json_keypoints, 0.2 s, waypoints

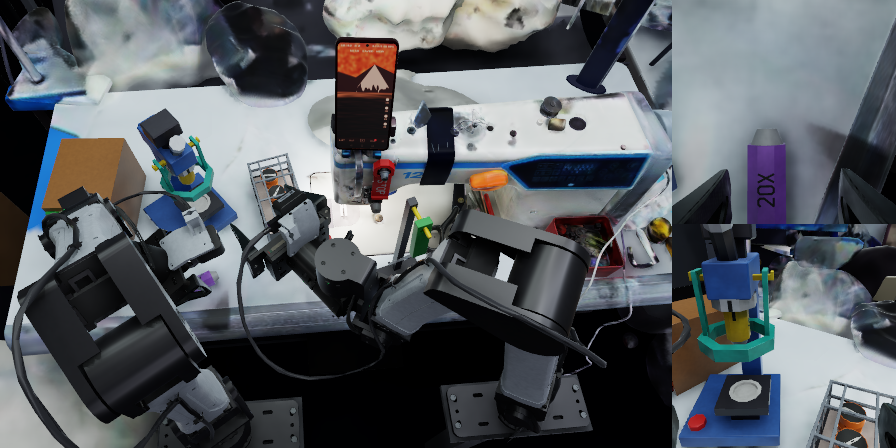R 282 142 156, 79 61 -4, 61 -79 0, 97. L 229 260 59, 17 -45 -88, -91 -41 3, 54. Camera -105 65 826, 47 -4 -88, -8 -100 0
{"right": {"points": [187.2, 68.6, 160.0, 246.4, 188.3, 155.7, 318.1, 95.4, 155.9]}, "left": {"points": [208.4, 313.6, 164.1, 195.0, 245.1, 59.7, 262.6, 275.1, 57.6]}}

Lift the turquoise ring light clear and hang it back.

{"right": {"points": [187.2, 68.7, 160.1, 246.1, 188.7, 155.8, 318.3, 95.1, 155.9]}, "left": {"points": [202.3, 336.1, 204.2, 211.3, 249.9, 113.0, 276.7, 287.0, 115.4]}}
